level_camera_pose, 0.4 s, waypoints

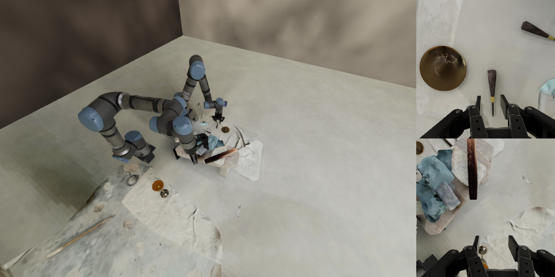R -82 736 405, 8 100 3, 33 0 -94, 53. L 114 1197 1128, 0 100 0, -98 0 19, 38. Camera 1245, 0 80 60, 100 0 0
R480684351508600503533500406053 L529799532500600500402500519038

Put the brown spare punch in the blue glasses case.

L526803528500600500402500519037
